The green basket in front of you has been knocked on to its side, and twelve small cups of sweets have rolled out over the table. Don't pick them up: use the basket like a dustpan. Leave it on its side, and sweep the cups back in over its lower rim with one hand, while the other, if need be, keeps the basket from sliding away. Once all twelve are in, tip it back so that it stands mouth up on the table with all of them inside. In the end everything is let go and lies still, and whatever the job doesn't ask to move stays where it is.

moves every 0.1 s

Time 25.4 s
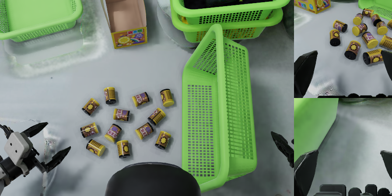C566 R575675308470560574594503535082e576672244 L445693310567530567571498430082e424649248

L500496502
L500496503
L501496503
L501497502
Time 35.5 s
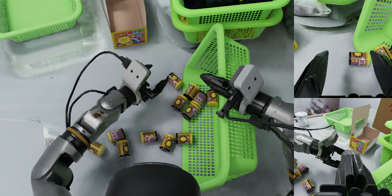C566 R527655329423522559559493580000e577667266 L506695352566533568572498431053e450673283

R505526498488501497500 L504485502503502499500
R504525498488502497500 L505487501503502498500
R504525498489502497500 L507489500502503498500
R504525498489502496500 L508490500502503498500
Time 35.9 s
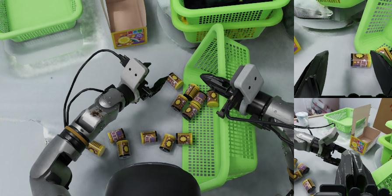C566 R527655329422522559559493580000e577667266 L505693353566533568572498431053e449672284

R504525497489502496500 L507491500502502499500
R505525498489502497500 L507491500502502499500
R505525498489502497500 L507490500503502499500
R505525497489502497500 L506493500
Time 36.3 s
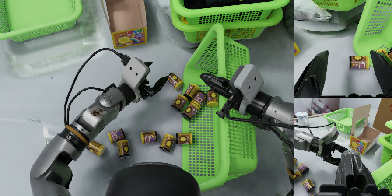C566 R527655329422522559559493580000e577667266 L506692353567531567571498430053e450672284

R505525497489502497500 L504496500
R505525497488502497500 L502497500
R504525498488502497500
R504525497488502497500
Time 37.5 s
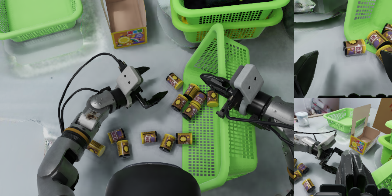C566 R527655329422522559559493580000e577667266 L505703349580528552555498417080e454674284

R505525497489502497500 L512534493499504502500
R505525498489502497500 L519527494499503502500
R504525498488502497500 L527515492500504503500
R504525497488502497500 L530508489500505502500
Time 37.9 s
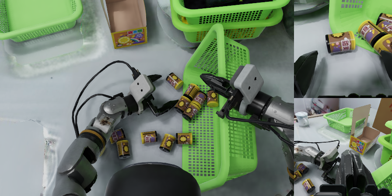C566 R527655329422522559559493580000e577667266 L514710347583529548551498414081e462677285

R504525497488502497500 L533505486499506502500
R505525497488502497500 L537504484499506502500
R505525497488501497500 L536504484499505502500
R505525497489501497500 L534504485499504502500
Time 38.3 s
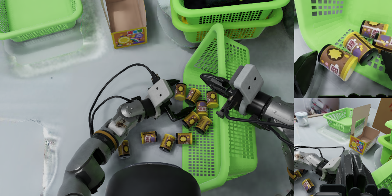C566 R527655329422522559559493580000e577667266 L525710343585529544546499411081e467677286

R504525497488501497500 L530504488499503501500
R504525498489502497500 L530504486499503501500
R504525498489502497500 L513495492
R504524498489502497500 L494487498
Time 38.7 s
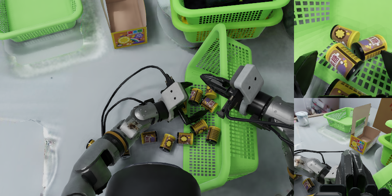C566 R527655328422522559559493580000e577667266 L532708341586529542545500410081e469677286

R504525498489502497500 L485480498
R504524498489502497500 L482479497
R504524498489502497500 L480486498497503501486
R504524498489502497500 L480492498497504501486
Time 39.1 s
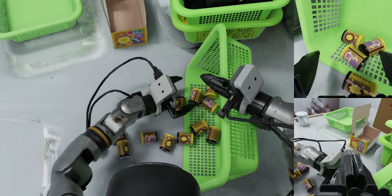C566 R527655328422522559559493580000e577667266 L524701342586531541543501410073e459675286

R504525498489502497500 L482498498496506502477
R504524498489502497500 L483499500497505502483
R504524498489502497500 L484501501497505503476
R504524497489502497500 L482504502497504504484
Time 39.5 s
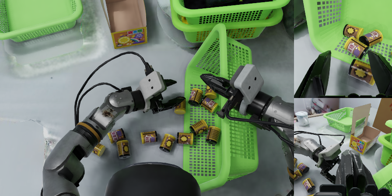C566 R527655329422522559559493580000e577667266 L518700342587535534537500407043e456672287

R504524497489502497500 L480501502497505504477
R504524497489502497500 L478498502497505504484
R504524497489501497500 L476490503497505503490
R504524497489501497500 L475483503497504503500
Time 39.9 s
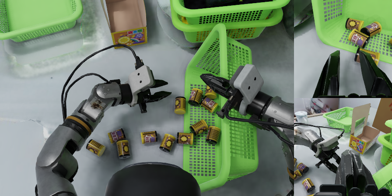C566 R527655329423522559559493580000e577667266 L511698343587540528530501405023e453668288

R504524497489501497500 L475479503496504503500
R504524497489501497500 L478477502497504502500
R504524498489502497500 L488486500497503501500
R504524498489502497500 L494494500
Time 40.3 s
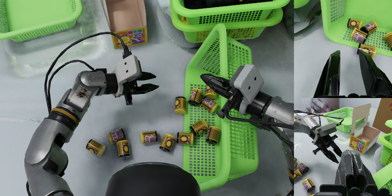C566 R527655329423522559559493580000e577667266 L504691344587543523525500403023e449663290

R504524498489502497500 L498499500
R504524497489502497500 L498500501
R504524497489502497500 L498500501
R504524497489501497500 L498500501
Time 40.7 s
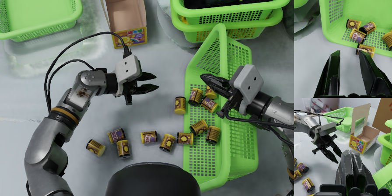C566 R527655329423522559560493580000e577667266 L504691343587543522525499403023e449663290

R504524497489501497500 L498500501
R504524497489501497500
R504524498489501497500
R504524498489502497500
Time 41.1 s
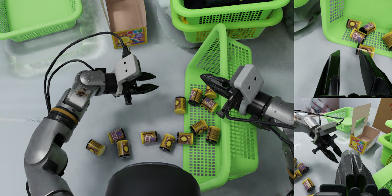C566 R527655329422522559559493580000e577667266 L504691343587543522525498403023e449663289

R504524498489502497500 L501510495499500502500
R504524498489502497500 L503518490499500505500
R504524497489502497500 L506527484498501507500
R504524497489502497500 L508531481498502509500
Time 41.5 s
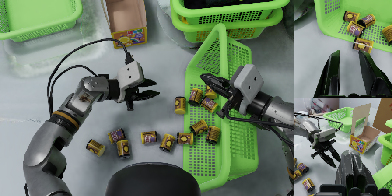C566 R527655329423522559559493580000e577667266 L505697340585548522526498403023e449665288

R504524497489502497500 L510533484499502508500
R504524497489501497500 L513532486499502506500
R504524497489501497500 L516530491500501503500
R504524497489501497500 L516529496
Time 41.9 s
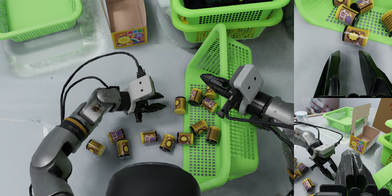C566 R527655329423522559559493580000e577667266 L510707336583553520525498403023e452668288

R504524498489502497500 L520520498501497501500
R504524497489502497500 L522512499501495502500
R504524497489501497500 L525506498500493501500
R504524497489501497500 L528503496499492501500
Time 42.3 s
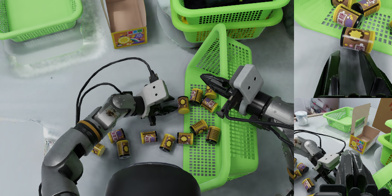C566 R527655329423523559559493580000e577667266 L518711337580554526532499405023e457671288

R504524497489501497500 L528502497499491500500
R504524498489502497500 L529501498499492500500
R504524498489502497500 L527501499500494500500
R504524497489502497500 L524501500500496500500
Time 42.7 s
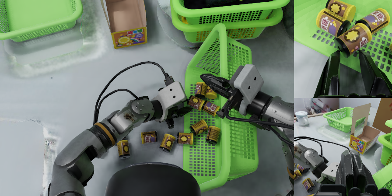C566 R527655329423522559559493580000e577667266 L527711337577554533540499409023e461673288

R504524497489502497500 L509490499
R504524497489501497500 L497481497
R504524497489501498500 L490473489
R504524497489501498500 L490471482
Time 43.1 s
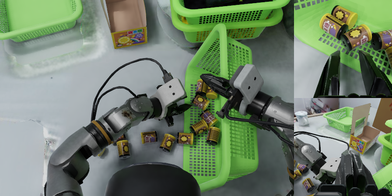C566 R527655329423522559559493580000e577667266 L524706336576555535543499410023e458672288

R504524497489502497500 L488479473500501498500
R504524498489502497500 L487489466
R504524497489501497500 L485494464500500498500
R504524497489501497500 L485494466
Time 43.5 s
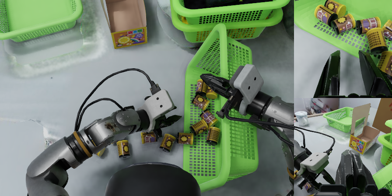C566 R527655329423522559559493580000e577667266 L517703326575555536544498410023e447671282

R504524497489501497500 L484494466501500498500
R504524498489502497500 L484494467501499498500
R504524498489502497500 L484494466
R504524497489502497500 L484494467501499498500
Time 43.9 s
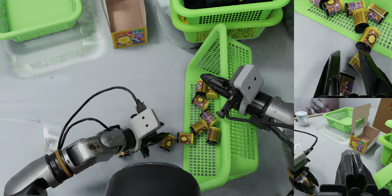C566 R527655329423522559559493580000e577667266 L509703315574556538546498411023e438670273

R504524497489501497500 L483494467
R504524497489501497500 L483494467502500498500
R504524497489501497500 L488502472502500497500
R504524497489502497500 L494509478502500497500
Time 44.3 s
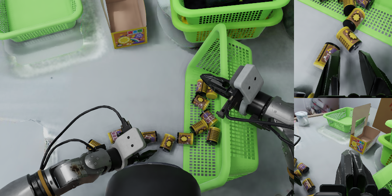C566 R527655329423522559559493580000e577667266 L502704305574555539548498412023e431667264

R504524498489502497500 L504518491
R504524498489502497500 L510525499
R504524497489501497500 L516522507500498500500
R504524497489501497500 L519515510500496501500
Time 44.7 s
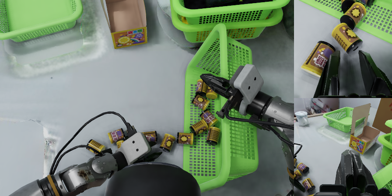C566 R527655329423522559559493580000e577667266 L506709306574552541549498413023e435672264

R504524497489501497500 L520509513499495502500
R504524497489502497500 L518508514499494502500
R504524498489502497500 L518507514498496502500
R504524497489502497500 L518506514498498501500
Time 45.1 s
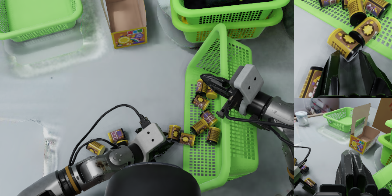C566 R527655329423522559559493580000e577667266 L514710313572553546554500416023e442678269

R504524497489501497500 L519506515
R504524497489501497500 L519506515498502501500
R504524497489501497500 L519506515498504501500
R504524498489502497500 L519507514498505501500
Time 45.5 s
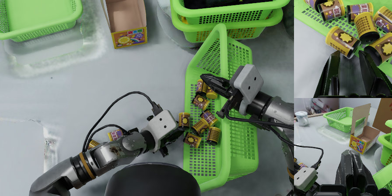C566 R527655329423522559559493580000e577667266 L520710321572553544553499415023e449679276

R504524498489502497500 L521506513498505501500
R504524497489502497500 L521505515499504501500
R504524497489501497500 L519504514
R504524497489501497500 L518505512
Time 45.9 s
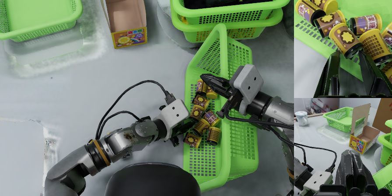C566 R527655329423522559559493580000e577667266 L527711327573554541550498413023e456678282

R504524497489501497500 L507494503
R504524497489502497500 L497483495
R504524497489502497500 L487475488
R504524498489502497500 L483472486
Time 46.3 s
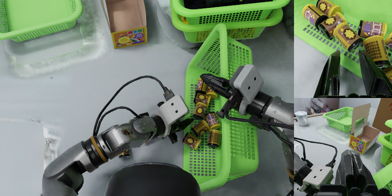C566 R527655329423522559560493580000e577667266 L525706326572555541550499413023e454676282

R504524497489501497500 L477479485501501497506
R504524497489501497500 L474487484502499496506
R504524497489501497500 L472493485503497495512
R504524497489501497500 L472492486504497493509
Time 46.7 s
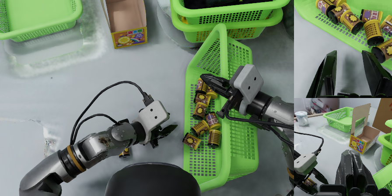C566 R527655329423522559559493580000e577667266 L513703322572554544553499415033e443674276

R504524498489502497500 L471492488505496493512
R504524498489502497500 L471492488505496493509
R504524497489502497500 L471492489506496494513
R504524497489501497500 L470492490506496494509
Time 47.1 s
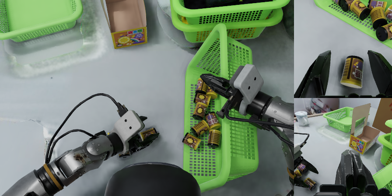C566 R527655329423522559560493580000e577667266 L500703318571548551559499419049e434671265

R504524497489501497500 L470492490506496494512
R504524497489501497500 L470493489505496494509
R504524498489502497500 L469493489505496495513
R504524498489502497500 L468494490505496495509
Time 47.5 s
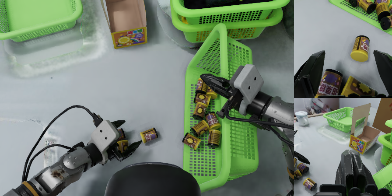C566 R527655329423522559559493580000e577667266 L487702314570543558564499423064e428665255

R504524497489502497500 L467495491505496495512
R504524497489502497500 L466496490505495495509
R504524497489501497500 L465495490505495495512
R504524497489501497500 L466493490505495495508
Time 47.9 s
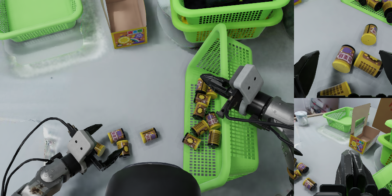C566 R527655329423522559560493580000e577667266 L475701311568536564569499428079e426659248

R504524497489501497500 L478494494503497497500
R504524497489501497500 L481487494502497498500
R504524497489501497500 L480480492502497498500
R504524497489502497500 L477476490501497497500
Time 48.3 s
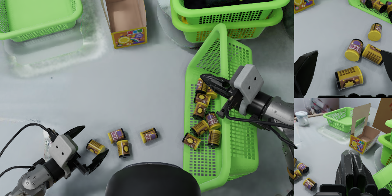C566 R527655329423522559559493580000e577667266 L466697309565534568572500431081e424652246

R504524498489502497500 L480472493503497496500
R504524498489502497500 L488480496502498497500
R504524497489501497500 L496489498502499497500
R504524497489501497500 L500497499
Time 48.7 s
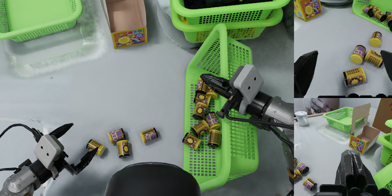C566 R527655329423522559559493580000e577667266 L462690308565530570573500432081e424645247

R504524497489501497500 L500502496
R504524498489502497500 L499504496
R504524497489502497500 L499504495
R504524497489502497500 L500503497
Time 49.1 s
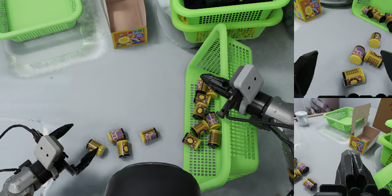C566 R527655329423522559559493580000e577667266 L462690308565529570574500432081e424645246

R504524497489501497500 L500502497
R504524497489501497500
R504524497489501497500
R504524497489502497500
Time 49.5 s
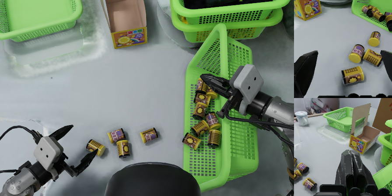C566 R527655329423522559559493580000e577667266 L462691307565530570574499432081e424645246

R504524497489502497500
R504524497489501497500 L503505500500506500500
R503524497489501497500 L505510500500512500500
R503524497489501497500 L505518499499517501500
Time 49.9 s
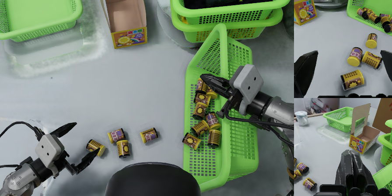C566 R527655329423522559560493580000e577667266 L464691308571527565567500426081e424649246

R504524498489501497500 L505523496497520502500
R504524498489501497500 L505525496497521502500
R504524497489502497500 L505526496497521502500
R504524498489502497500 L507530495497519502500
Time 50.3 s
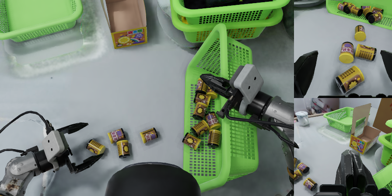C566 R527655329422522559559493580000e577667266 L467698308586527544546500411081e426661250

R504524498489502497500 L509533495497518503500
R504524497489502497500 L511534495497511503500
R504524497489502497500 L513534496498505502500
R504524497489501497500 L521523496
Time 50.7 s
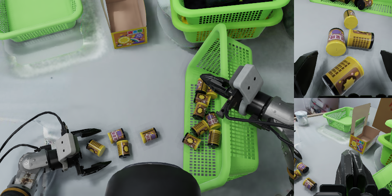C566 R527655329423523559560493580000e577667266 L473709307590529532534498406081e431670254

R504524497489501498500 L530512498500499501500
R504524497489501498500 L536503499500496501500
R504524498489502497500 L541500499500494500500
R504524498489502497500 L541500499500492500500
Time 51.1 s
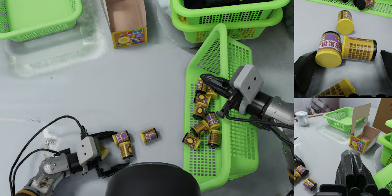C566 R527655329423522559559493580000e577667266 L484711307588530538540499408081e432673253

R504524497489502497500 L541499500500491500500
R504524497489502497500 L541499500500490500500
R504524497489501497500 L541499501500490500500
R504524497489501497500 L541499501500491500500
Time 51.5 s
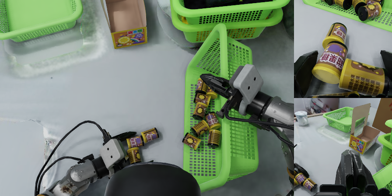C566 R527655329423522559560493580000e577667266 L498711307582530549552498414081e436677252

R504524497489501497500 L541499501500491500500
R504524497489501497500 L541498502501492500500
R504524497489502497500 L541497501501493501500
R504524497489502497500 L540497501500495501500
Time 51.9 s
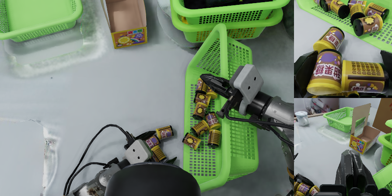C566 R527655329423522559559493580000e577667266 L511711309576530558561499421081e443683253

R504524498489502497500 L541497501500497501500
R504524497489501497500 L541498501
R504524497489501497500 L540499501500500501500
R504524497489501497500 L541502497
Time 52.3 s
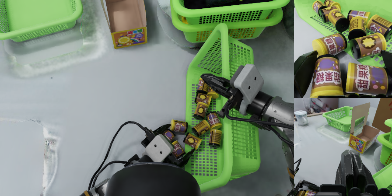C566 R528655329423523560560493580000e577667266 L521710314569530566568503427082e451688257

R502523497489501498500 L545503490497506499500
R500500500500500500500 L500500500500500500500
R500500500500500500500 L500500500
R500505499 L501494502
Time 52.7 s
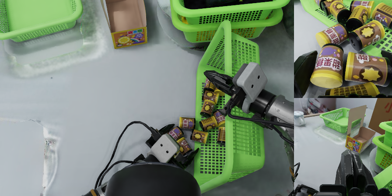C566 R529654330424522562561490578000e577666266 L524711314569531566569502427082e454689258

R501505499497500500500 L510493503
R501504499497500500500 L505496499
R501503499497500500500 L505496499
R501504499497500500500 L505496499
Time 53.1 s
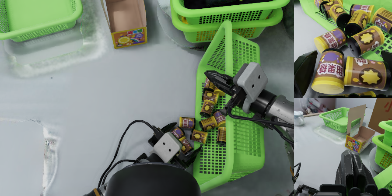C566 R529654330425522562562491578000e577666266 L524711315568531566569502428082e456689258

R500504499497500500500 L505495499
R499503499 L505496498
R499503498 L504497498
R499503498 L503497499
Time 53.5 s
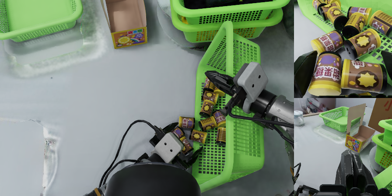C566 R530654330425523562562492578000e577666266 L525710315569530566569503427082e456689259

R499503498 L501498500
R499502498 L501498500
R499502499
R499502499
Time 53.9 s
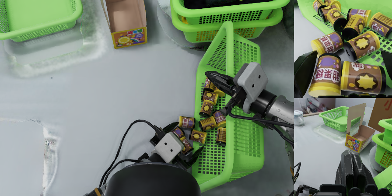C566 R530654330425523562562492578000e577666266 L525710315569530566569503427082e456689259

R499502499
R499502499
R499502499 L499491498
R499502499 L497481497
R499493499 L493471497
R499485499 L489467497499501500500
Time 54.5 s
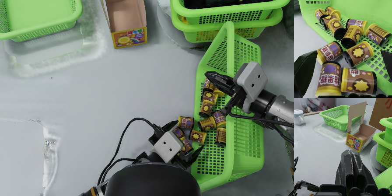C566 R529654329425525561561493579000e578665266 L524703314569530566568503427082e453688259

R499479500 L483467499498503500500
R501477501 L479469501497505501500
R510484501498501500500 L477470502496506501500
R518490501494502500500 L477470502496506501500
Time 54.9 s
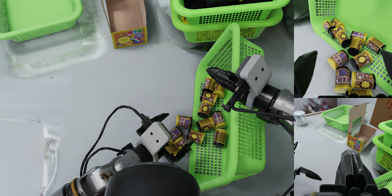C566 R531650329425528560562495579000e579661269 L517692314573532561564502423082e447684263

R523496500491503500500 L477470502496506501500
R524499500491503500500 L476470503496505501500
R516507500495502501500 L477471503496505501500
R508514500 L478474503496505501500
